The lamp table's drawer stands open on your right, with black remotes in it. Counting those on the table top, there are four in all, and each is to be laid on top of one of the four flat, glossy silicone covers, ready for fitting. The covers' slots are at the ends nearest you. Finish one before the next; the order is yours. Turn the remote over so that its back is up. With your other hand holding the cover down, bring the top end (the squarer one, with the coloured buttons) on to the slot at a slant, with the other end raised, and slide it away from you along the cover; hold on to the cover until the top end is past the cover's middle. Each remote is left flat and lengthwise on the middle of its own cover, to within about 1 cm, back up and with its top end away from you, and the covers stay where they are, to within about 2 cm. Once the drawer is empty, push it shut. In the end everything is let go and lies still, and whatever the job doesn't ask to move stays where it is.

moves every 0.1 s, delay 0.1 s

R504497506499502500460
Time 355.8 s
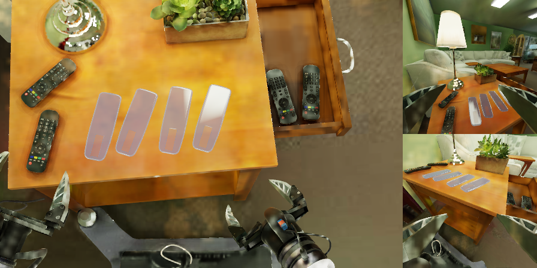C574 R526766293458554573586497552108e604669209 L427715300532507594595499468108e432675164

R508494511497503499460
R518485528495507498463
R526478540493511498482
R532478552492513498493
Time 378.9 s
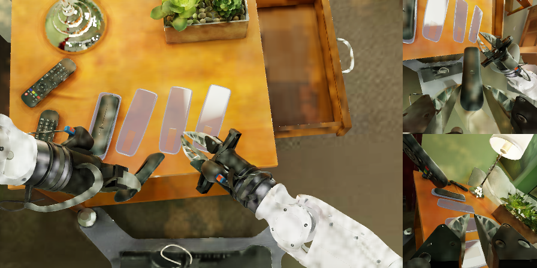C574 R490756326432532566551456574012e585683233 L465734292558581496581442496042e382630243

R467513541470516499500 L481522516513507522490
R468508540471516499500 L484523514513508522490
R469506539471516498500 L485523513513508521490
R471505536472515498500 L487523512512508520490
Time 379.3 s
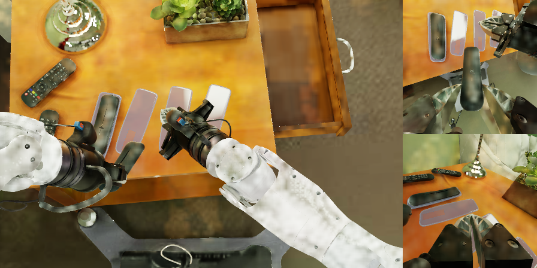C574 R478763341449563559569489572002e567686244 L456744300529595509594473479042e385630249

R473504533473515498500 L489525510511508520490
R483513523482510498500 L495523505507505513490e513516515
R490521514491505498500 L499521500503503506490e508516508
R502524504496502497500 L499515500
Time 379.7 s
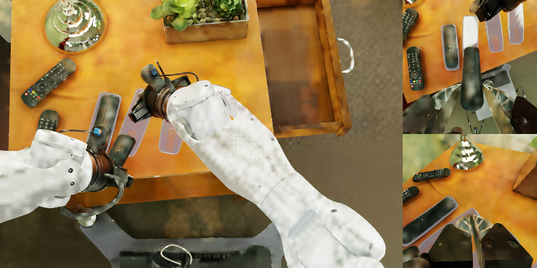C574 R469765351457578545579509560002e545681259 L452752303509598520595498469042e390633256

R503515502499500497500 L500510501
R504510501 L500506501
R504509501 L500505500
R504505501 L500503500
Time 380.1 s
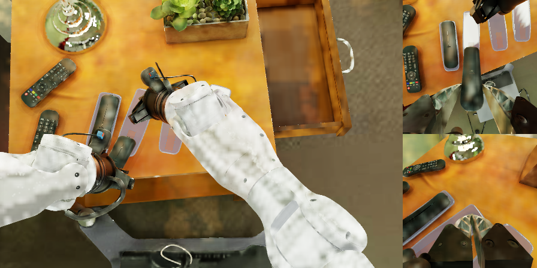C574 R468773352458581542581511558002e538678261 L451757304507598521595500469042e391636257

R504504501
R504503500
R504503500
R504503500
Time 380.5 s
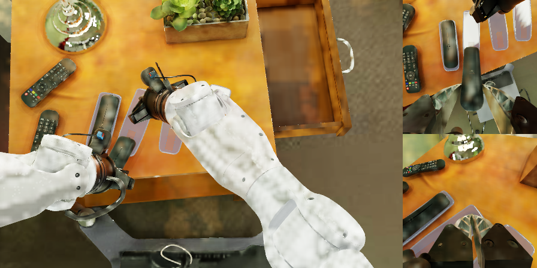C574 R468773352458580542581511558002e538678261 L451757304507598521595500468042e391636257

R504503500
R504503500
R504503500
R504503500 L500504500
R504503500 L499508501
R504503500 L499509501
R504503500 L499508501
R504503500 L501505503
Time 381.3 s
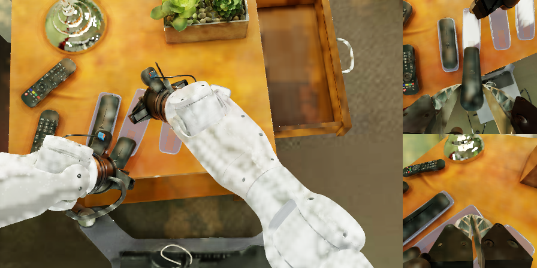C574 R468773352458580542581511558002e538678261 L451760304507598521595500468042e392638258

R504503500 L502504506
R504503500 L505503514
R504503500 L508502521
R504503500 L509501526
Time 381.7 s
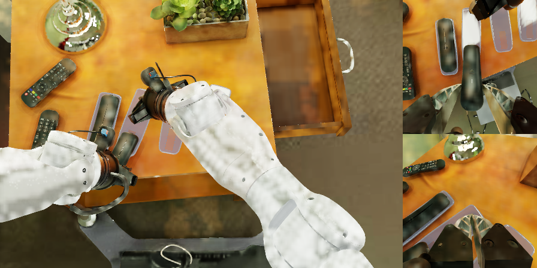C574 R468773352458580542581511558002e538678261 L452762308507598520595500468042e395639260

R504503500 L509502527
R504503500 L509502527
R504503500 L509502526
R505495499 L506505520505500498490e505511500
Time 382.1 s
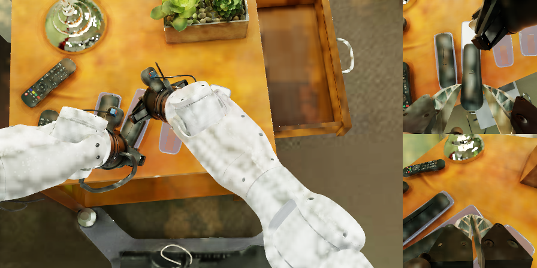C574 R468773352458580542581511558002e538678261 L456763318507598520595500468042e400641265

R506486498 L504509514510500497490e496514492
R513466496 L503514507511500496490
R518450494 L506514507512500495490
R535449490 L503515508513500495490
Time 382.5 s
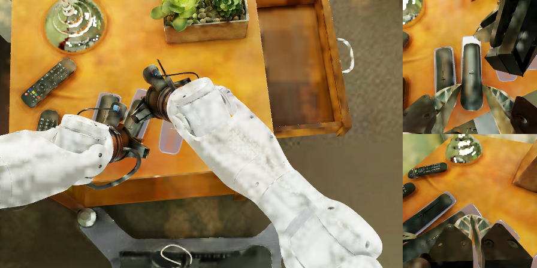C574 R472765350460582542581510558002e546681258 L458766325512593535595500467042e401645264

R547456486 L502516507513500495490
R556466484 L501514505510500496490
R552467484e556491486 L500512503508500497490
R537477487e544487493 L500507502505500498490
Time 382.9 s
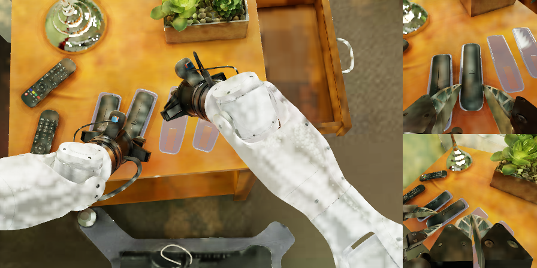C574 R487749345459581542581510558002e564684252 L460770329517585549594500467042e400650261

R527487492501499497500 L500505500
R511496494 L500501501501500500518
R504501497 L500500501501500500518e499504497
R500504497e508490507 L500492501500500500516
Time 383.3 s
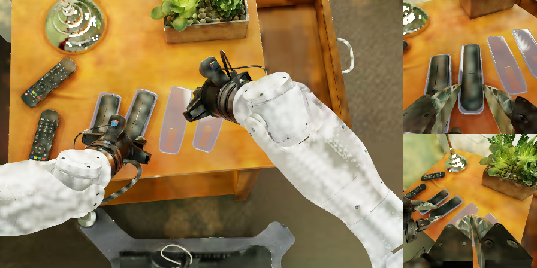C574 R498741342459580543581510558002e577680249 L460772329519582553594500467050e400652260

R500503497e510488509 L498483501
R504503499500499497500 L484471500498498500500
R501503499 L469464497495497501500
R499502498 L449474495492496502500
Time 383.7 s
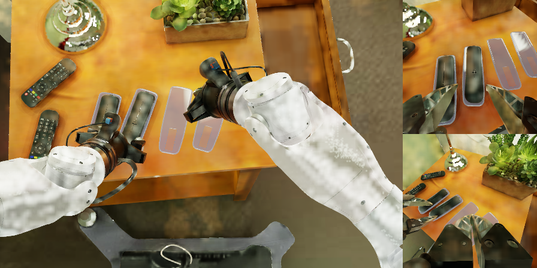C574 R498742342460581543581509558002e579678251 L455766327517585550595499468059e396648257

R501502499e509488509 L441486494491495503500
R502501500e511486510 L431494491489494504500e479487475
R504501501 L431495490489494504500e482491476
L433496494490494503500
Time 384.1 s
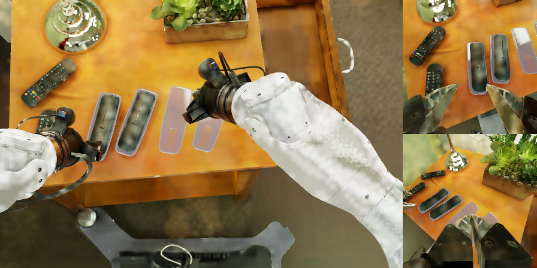C574 R498742342460581543581509559002e581675253 L432761323511592537597499474059e387640249

L437499493490495503500
Re508488508 L455504498494496503500
Re509486509 L474510499497497502500
R503500502 L492508499
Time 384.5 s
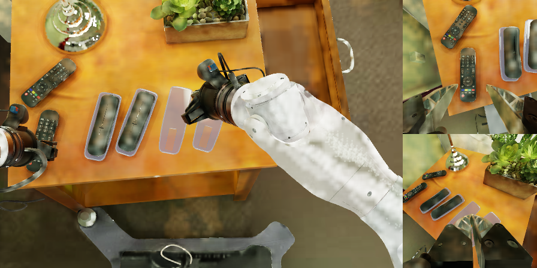C574 R498742341460581542581510558002e582674254 L411762320506596527598499481059e384637245

L496504499
L500501499
hold
hold
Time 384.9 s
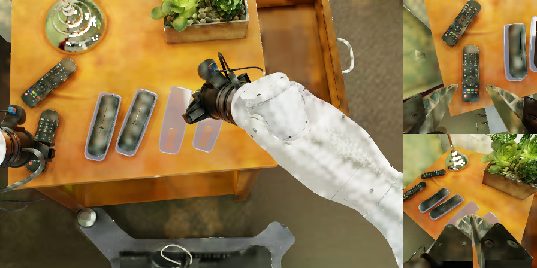C574 R498742341460581542580509559002e582672255 L410763320506596526598499481059e384638246

hold
hold
hold
hold
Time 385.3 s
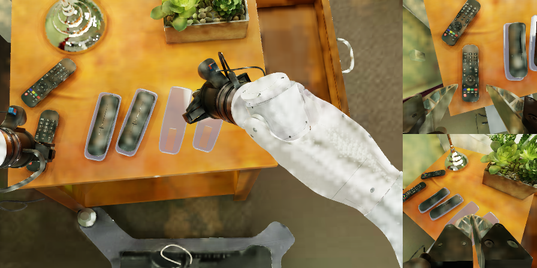C574 R498742341460581542581509559002e583672255 L410763320506596526598499481059e385638246

L499505501
L498511502
L499518501
Re505492505 L499523499
Re505490506 L499521498
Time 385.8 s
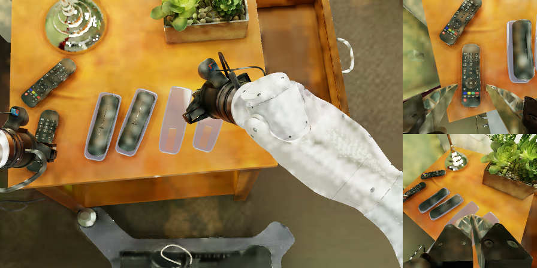C574 R498742341460581542581510558002e583671255 L410768321506596526598499481059e386640248

R502501500 L498517498
L499510499500500500460
L499504499500500500460
Re504490506 L499501500500500500460
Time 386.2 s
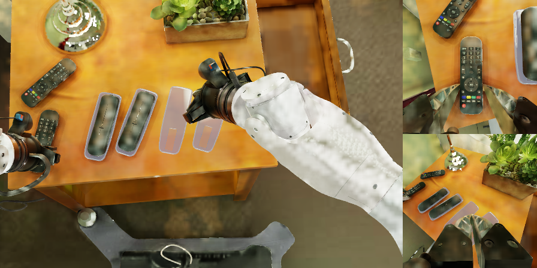C574 R498742342460581543581509558002e584669257 L410773320506596526598499481044e388643250

Re505489507 L500501500500500500460
R502497497498501502540 L500492500500500500460
R500494491495502507540 L499484500500500500460
R499488483491502513540 L504464500503504500490
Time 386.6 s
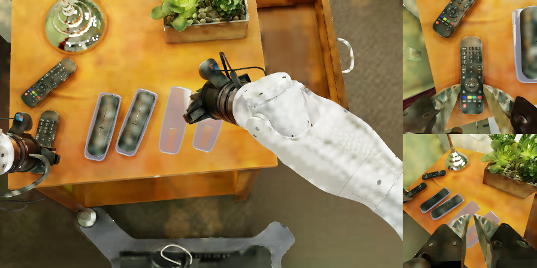C574 R498742340458581541581513558024e586667257 L410772319506597525598499481042e387642248

R499484478489503517531 L511448500506508500490
R500479474486505521519e525487486 L525447498513518499490
R500476469483506523508e526486483 L535453495518527498490e480484458
R503477469483506523500 L540462486517529498490e485489459
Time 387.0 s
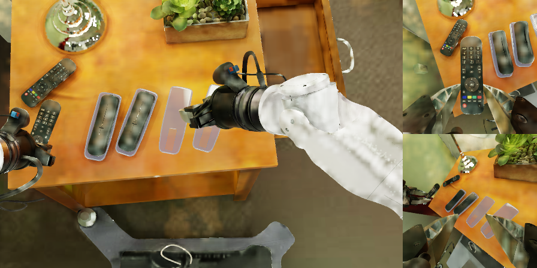C574 R496734330439574528575544549064e593665252 L415754319511592537592505462042e380634238

R501476468483506524500 L538466487517528498490
R501477468482506524500 L539468487518529498490
R501477468482506524500 L536469486518529499490
R501478468482506524500 L536469486517529499490
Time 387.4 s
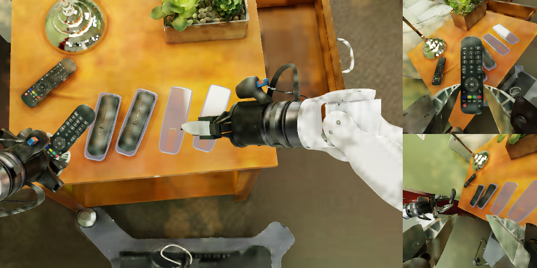C574 R496724316417554516556578528064e601662243 L430740314531580551568519429042e376630224

R501478468482506524500 L535468488517528499490
R500478468481506524500 L534468488518528499490
R501479468481506524500 L535469488518528499490
R500479468481506524500e508495484 L534469488518528499490
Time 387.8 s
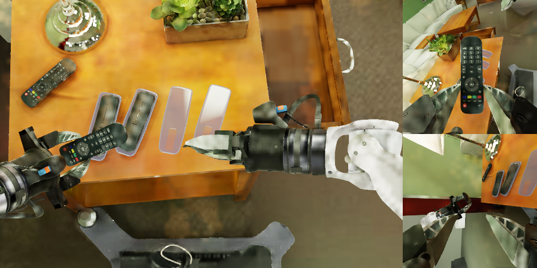C574 R495713302404525512526597503064e606662234 L445727309554566552534539415042e375628217

R500480467481506523500e507496485 L534468489518529499490
R500481466481505523500 L533467491518529500490
R500481466481505523500 L533467493519528500490
R499483470482505521500 L534466492519528499490
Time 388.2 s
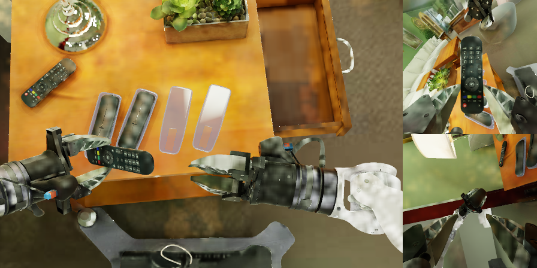C574 R495702289401494516491597477064e608662228 L460715303574554540498561421042e375627218

R499485473484504519500 L534467492519529499490
R499490481488503514500 L532469494518527499490
R499494487491502509500 L530470495517524499490
R499498495495502504500 L521477497512517499490e503508513
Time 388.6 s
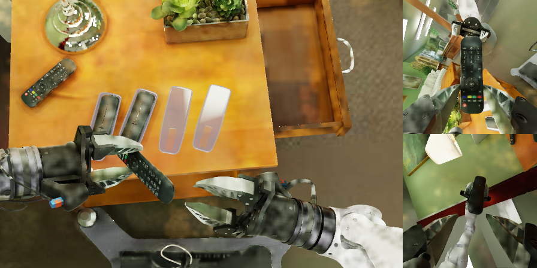C574 R495696280406475523467586461064e608663223 L474703299587545519471579445042e376629224

R499501499497501501500 L514483499508512499490e502508509
R500502502 L506494500504505500490
R500502502 L502498501
R500502502
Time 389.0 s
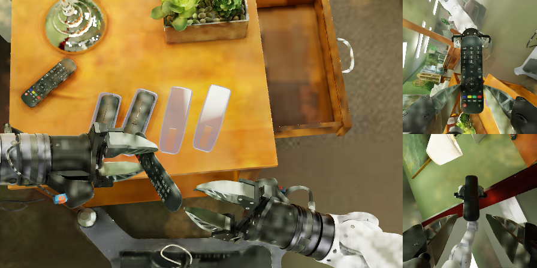C574 R495695278407473524465584459064e607664222 L478698298590543511465583458042e377631228

R500502502
R500501502
hold
hold
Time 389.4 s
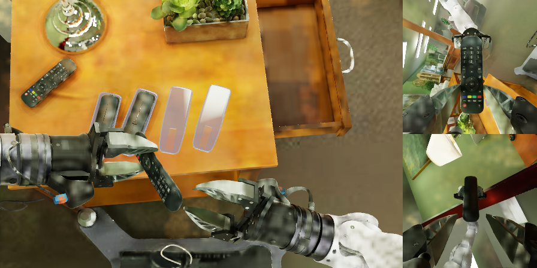C574 R495695279407473525465584458064e607664222 L478698298589543511465584458042e377630228

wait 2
R491497503
R482494506499499500500
R477491506
R478492505
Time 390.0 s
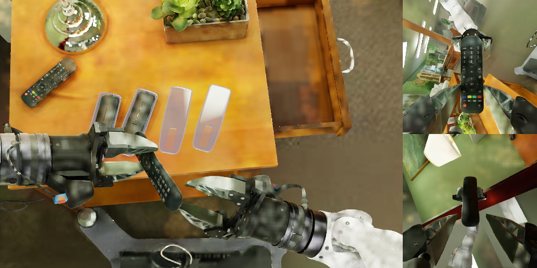C574 R490695280407474525466584457064e607665223 L478698298589543511465584458042e377630228

R487495502500500501460
R495497501500500500460
R499499501500500500460
R500500500500500500460
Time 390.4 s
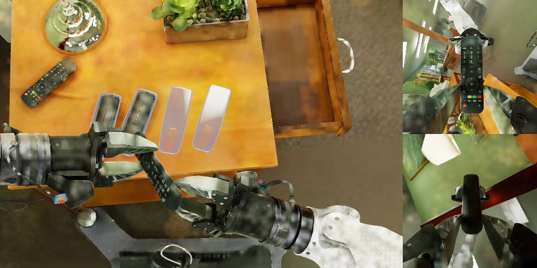C574 R486693281407474525465583457042e605667224 L478698298589543511465583458042e377630228

R500500499500500500460 L501500500500501500520
R500500499500500500460 L500500500500501500520
R504502499 L493497500500500500518
R508504498 L484495501499498500500
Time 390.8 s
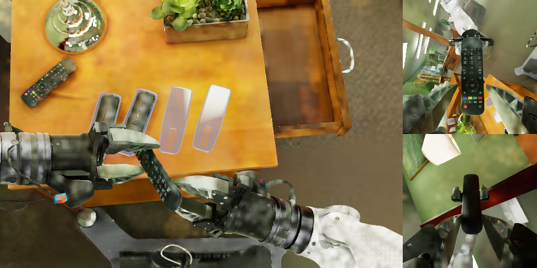C574 R486693281407474524465583457042e605666224 L478697298590543510465584458060e377630228

R506515505500499491490 L481502513493491501500
R502524513501498483490 L483511525486485501500
R497531525503497475490 L491520530483482501500
R491537532504496469490 L497526532482480501500
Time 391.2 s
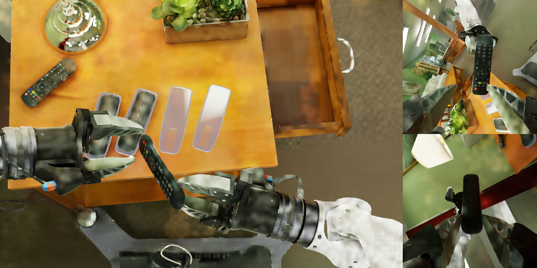C574 R487702284403491522482588456042e607663226 L472699305587545518473577442061e377630227

R489536533505495467490 L502532533480478500460
R488533530504495468490 L504537535478477500460
R488531524504495468490 L506542535476477501460
R488530520504495467490 L507544535476476501477
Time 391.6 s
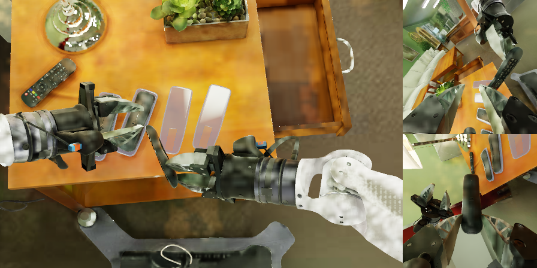C574 R484720296409538516529587461042e605662236 L473711320579552532497556417023e380634236

R487528516504494467490 L509547534477476501489e519526531
R486527512504494468490 L511549534477476500500e524530531
R486526508504494468490 L514550534477476499500
R487526505503494468490 L514553535478476500500
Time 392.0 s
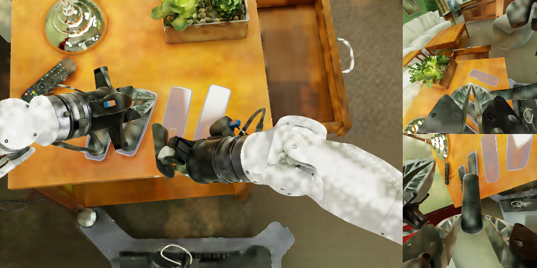C574 R482735302437577514571563468042e594665250 L476729335566565538529525408002e388644249

R488525501503494468490 L516555534478476501500
R489525498503494468490 L517557533478476501500
R490519496502495475490 L516553529480478500500e556535525
R492514497502497481490 L514550527482480500500e561532521
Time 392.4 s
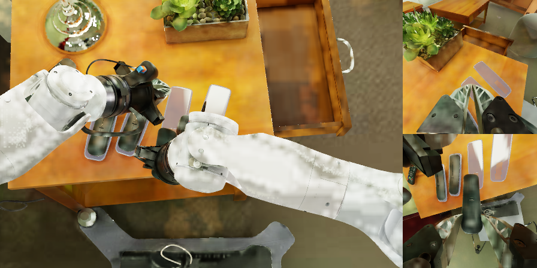C574 R480745302473595514592530475042e574667266 L482748347554576537556500417002e403654262

R497517498502498483490 L509543518487485500500
R496520496502497482490e454491516 L505536512492490501500
R497518498501498489490e470489513 L499530505496495501500
R499513502501499496490 L499524501
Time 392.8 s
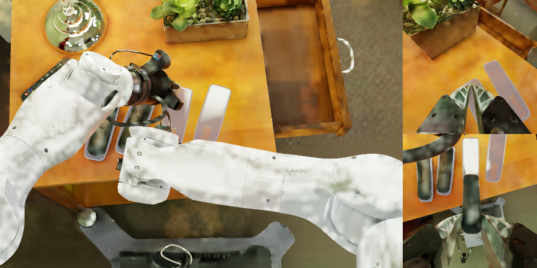C574 R478752300499599516598504480042e555666272 L487766356547582533573485433002e425664269

R503509503 L496518497
R501506501 L496513495
R500504499e499491506 L498510493
R500504499e499488507 L499509492
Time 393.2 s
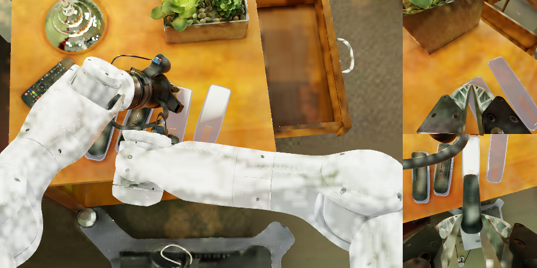C574 R478756301501599516598502480042e552664274 L486772356546583533574485434002e431666269

R501501503 L499507494
L498505496
L498504496
L498504496
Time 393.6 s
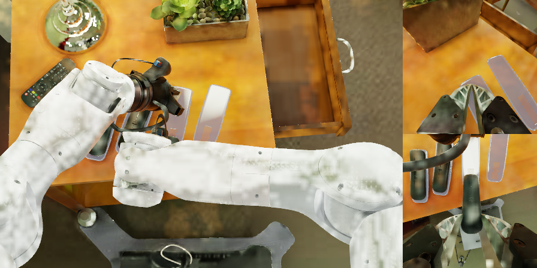C574 R478756301502599517598502480042e551662275 L487772355546582533573485434002e430667269

L498504496
L498505496
L498504496
L498504497
L498504497
R500503500 L498504497
R500507500 L498504497
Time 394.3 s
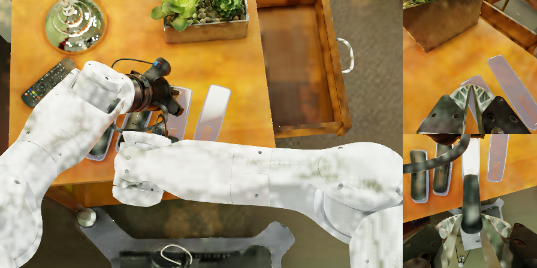C574 R478756301502599517598502480042e551662275 L487772355547582533573485434002e430667269

R501508500 L498504497
R501508499 L498504497
R501506502e499494504 L498504497
R502505504e498492505 L498504497
